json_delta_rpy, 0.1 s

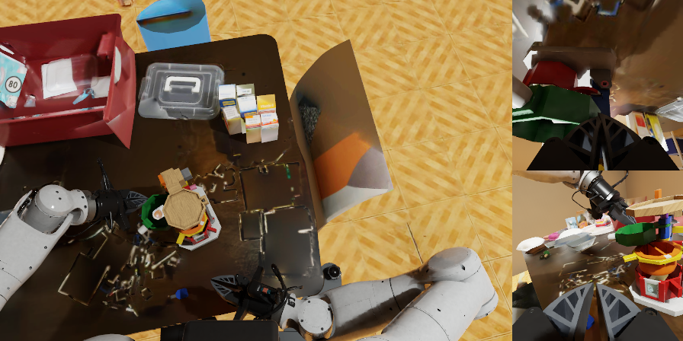R 193 70 159, 36 91 -20, 89 -40 -22, 4. L 409 278 155, 34 -57 -75, 86 50 1, 3. Camera 69 -40 1194, 38 2 -92, 1 -100 -1

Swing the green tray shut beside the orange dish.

{"right": {"grip": 0.03}, "left": {"position": {"x": -5.4, "y": -1.5, "z": -0.4}, "rotation": {"roll": -0.2, "pitch": 0.1, "yaw": 1.3}}}
